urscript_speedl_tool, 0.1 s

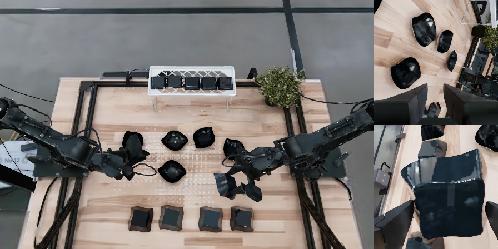R 151 901 191, -70 65 -29, -3 38 93, 68. L -145 882 281, 74 60 30, 50 -79 34, 21. Camera 1049, 0 91 41, 100 0 0

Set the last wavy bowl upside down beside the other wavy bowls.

speedl(in_tool([-0.262, -0.074, -0.006, -0.32, -1.15, 0.45]), a=5) # right
rq_move(76) # right
speedl(in_tool([0.185, -0.203, -0.018, 0.35, 0.40, -0.60]), a=5) # left
rq_move(185) # left
